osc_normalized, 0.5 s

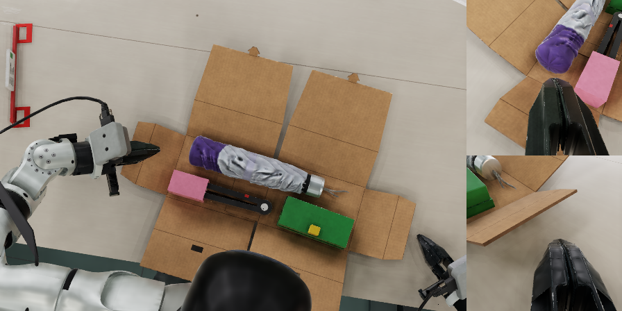R 228 -251 33, 62 70 -34, 75 -66 0, 0. L 220 212 79, 49 -74 -46, -84 -54 -1, 0. Camera 77 26 922, 21 7 -98, 33 -95 0

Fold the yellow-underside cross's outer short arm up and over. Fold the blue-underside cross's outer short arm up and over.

[0.000, 0.000, 0.000, 0.000, 0.000, 0.000, 1.00, -0.055, 0.313, -0.083, -0.114, -0.071, 0.290, 1.00]
